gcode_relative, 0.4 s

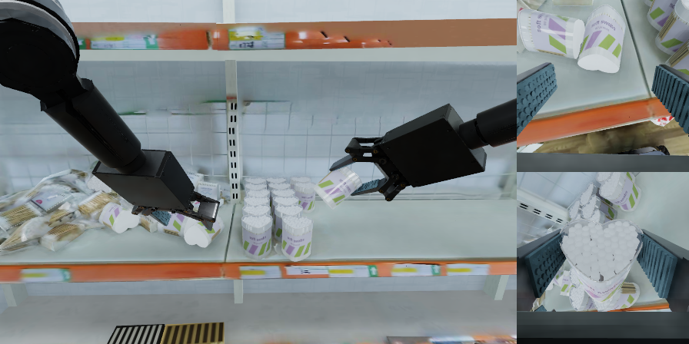R 560 -179 158, 71 47 -52, -10 -67 -74, 58. L 519 132 82, 63 -12 -76, -19 -98 0, 81. Base. Camera 93 0 318, 95 -1 -30, -1 -100 0

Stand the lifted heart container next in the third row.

T1 G91 G1 X79.7 Y7.6 Z-54.7 A-31.1 B-7.2 C6.5 S53.5
T2 G91 G1 X0.0 Y0.0 Z0.0 A0.0 B0.0 C0.0 S82.3
